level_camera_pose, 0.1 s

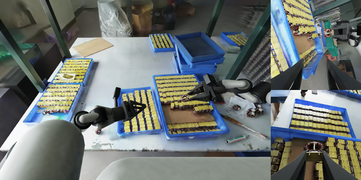R 244 455 408, -86 51 5, -8 -23 97, 24. L 22 466 354, 89 19 41, 32 -90 -29, 37. Base. Camera 643, -1 71 71, 100 1 0
R561614352414551505492477597024 L506616338589519541532410471037 B500500500

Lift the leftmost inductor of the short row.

R558613351408539505495476597017 L513616340591508542521406473038
